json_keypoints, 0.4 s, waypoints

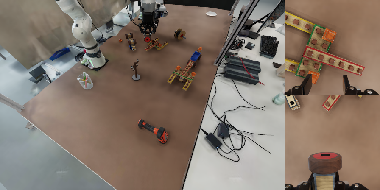R 412 -305 270, 0 0 -100, 89 45 0, 32. L 344 -30 166, 4 -23 -97, 18 -96 23, 54. Camera 821 -1087 765, -29 48 -83, 87 49 -2
{"right": {"points": [412.0, -304.4, 389.8, 388.8, -316.6, 269.9, 434.9, -293.0, 269.8]}, "left": {"points": [339.4, -2.5, 282.6, 350.4, -65.1, 174.4, 336.9, 5.1, 157.3]}}

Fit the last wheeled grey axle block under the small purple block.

{"right": {"points": [412.0, -304.4, 389.8, 402.9, -309.4, 269.9, 420.8, -300.3, 269.8]}, "left": {"points": [351.1, -2.1, 263.6, 378.2, -43.7, 148.4, 330.2, 10.8, 140.6]}}
